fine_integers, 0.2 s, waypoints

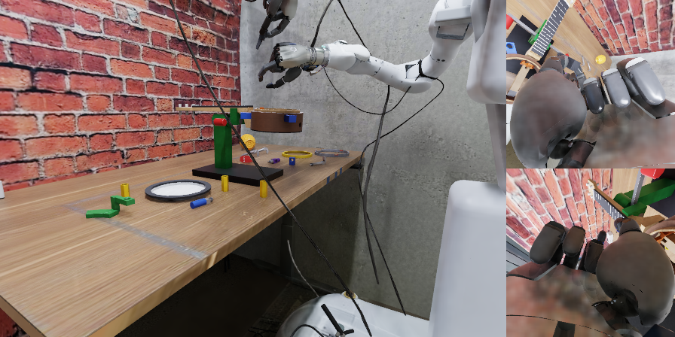R 520 -34 315, 84 1 -55, -37 -73 -57, 23, tips -63 -146 228, -60 -176 226, -30 -140 134, -6 -137 139, 10 -146 127. L 496 18 450, 74 16 -65, 18 -98 -3, 11, tips -54 160 214, -54 180 216, -28 153 120, -7 157 116, 12 161 110. Camera 28 820 242, 52 -83 -22, -85 -53 0
52040,-3449,31488,-23220,9079,-12480,2312,-6332,-14618,22780,-5963,-17599,22650,-2963,-13976,13434,-600,-13696,13944,959,-14646,12709,49561,1794,44994,-27537,-2341,-12520,1060,-5432,16017,21432,-5406,17986,21561,-2803,15328,11970,-747,15706,11629,1190,16124,11003

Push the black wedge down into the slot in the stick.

53177,-3751,31403,-23772,10430,-10771,2600,-6282,-14697,22755,-5935,-17518,22622,-2965,-13983,13424,-600,-13695,13944,959,-14646,12709,49560,1791,44994,-27528,-2344,-12525,0,-5437,16003,21440,-5398,17972,21555,-2805,15331,11965,-746,15703,11634,1190,16124,11003
